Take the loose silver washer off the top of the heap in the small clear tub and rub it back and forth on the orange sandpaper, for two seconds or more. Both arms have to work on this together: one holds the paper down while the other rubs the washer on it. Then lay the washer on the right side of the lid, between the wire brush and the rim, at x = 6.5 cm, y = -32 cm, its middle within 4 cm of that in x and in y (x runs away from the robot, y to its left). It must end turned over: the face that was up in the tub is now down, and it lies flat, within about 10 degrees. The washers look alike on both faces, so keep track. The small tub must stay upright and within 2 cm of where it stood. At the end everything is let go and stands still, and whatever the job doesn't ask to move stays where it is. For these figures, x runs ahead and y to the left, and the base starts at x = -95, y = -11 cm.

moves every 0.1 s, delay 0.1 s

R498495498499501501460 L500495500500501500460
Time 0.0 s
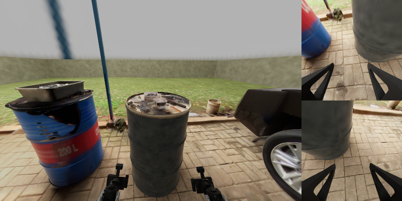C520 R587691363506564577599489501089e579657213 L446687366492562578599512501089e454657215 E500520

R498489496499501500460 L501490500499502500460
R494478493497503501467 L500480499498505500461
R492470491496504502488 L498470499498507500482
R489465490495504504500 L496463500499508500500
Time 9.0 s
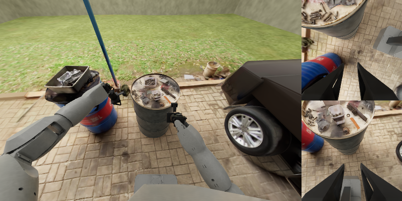C551 R541665344500579561600501499041e589652218 L432675381523597509534501406035e394600273 E500551

R500496500 L500496500 B510482500
R500495500 L500496500 B510482500
R500495500 L500495500 B510482500
R500496500 L500496500 B509482500
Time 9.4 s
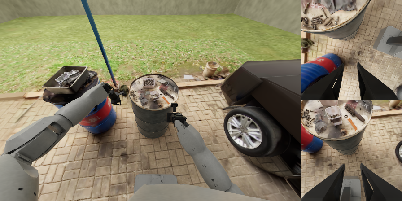C551 R543666345500579561600501499042e591653219 L434676382523597509534501406035e396601274 E500551

R500496500 L500496500 B509482500
R500496500 L500496500 B509482500
R500496500 L500496500 B510482500
R500496500 L500496500 B510482500
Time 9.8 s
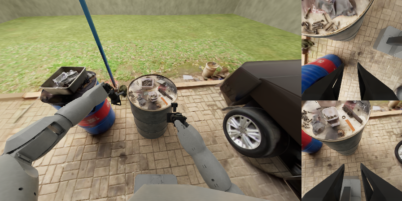C551 R541667344500579561600501499042e589654218 L432677380523597509534501406035e394602272 E500551

R500496500 L500496500 B510482500
R500496500 L500496500 B510483500
R500496500 L500495500 B509483500
R500496500 L501495500 B509483500
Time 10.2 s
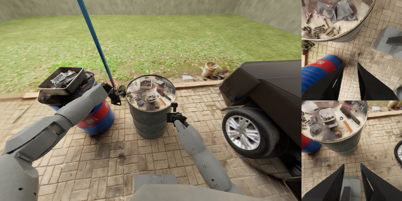C551 R541664344500579561600501499042e589651218 L432674381523597509534501406035e394599273 E500551

R500496500 L500496500 B509482500
R500496500 L500496500 B509482500
R500495500 L500496500 B510482500
R500495500 L500496500 B510482500
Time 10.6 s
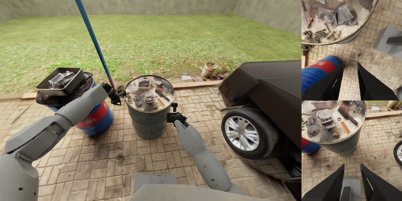C552 R539671342499579561600501500042e588657216 L430681377523597509535501406035e393606269 E500551

R500496500 L500496500 B510482500
R500496500 L500496500 B510482500
R500496500 L500496500 B509482500
R500496500 L500496500 B509482500
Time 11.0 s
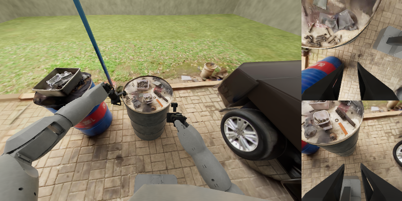C551 R538664347500579561600501498042e585651220 L429674385523597509533501406035e391599277 E500551

R500496500 L500496500 B509482500
R501496500 L500496500 B509482500
R500496500 L500496500 B510482500
R499496500 L500496500 B510482500
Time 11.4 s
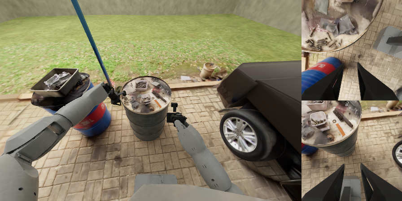C552 R545666345500579561600501499042e593653219 L436676382523597509534501406035e398601274 E500551

R500496500 L500496500 B510482500
R501495500 L500495500 B510482500
R500496500 L500495500 B509483500
R500496500 L500496500 B509483500
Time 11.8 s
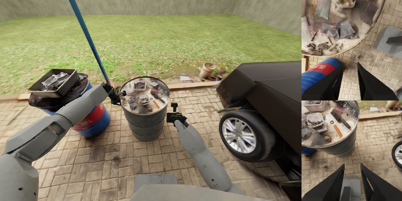C552 R541666342500579561600501499042e589653216 L432676379523597509534501406035e394601272 E500551

R500496500 L500496500 B509483500
R500496500 L500496500 B509482500
R500496500 L500496500 B510482500
R500495500 L500496500 B510482500
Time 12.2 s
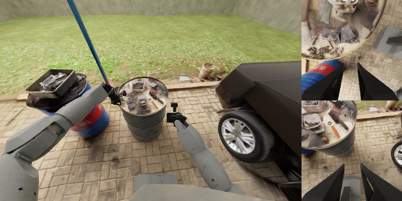C552 R541666343500579561600501499042e588653217 L432676380523597509533501406035e394601273 E500551

R500495500 L500496500 B510482500
R500496500 L500495500 B510482500
R500496500 L500496500 B509482500
R500496500 L500496500 B509482500
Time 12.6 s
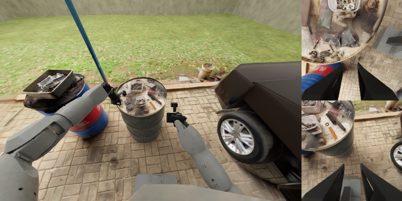C552 R542666344499579561600501500042e591652219 L432675379523597509535501406035e395600271 E500551

R500496500 L500496500 B509482500
R500496500 L500495500 B510482500
R500496500 L500496500 B510482500
R500496500 L500496500 B510482500
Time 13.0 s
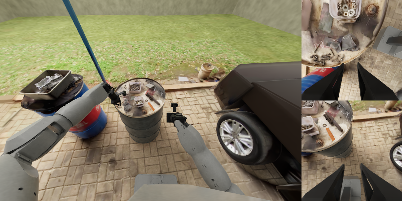C551 R541667350500579561600501498042e588654224 L432677388523597509533501406035e394602281 E500551

R500496500 L500496500 B510482500
R500496500 L500496500 B509483500
R500496500 L500496500 B509483500
R500496500 L500496500 B509483500
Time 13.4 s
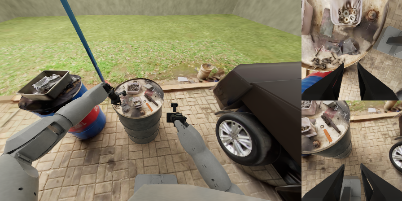C552 R542666342500579561600501499042e590652216 L432676379523597509534501406035e395600271 E500551

R500495500 L500496500 B509482500
R500495500 L500496500 B510482500
R500496500 L500496500 B510482500
R500496500 L500496500 B510482500
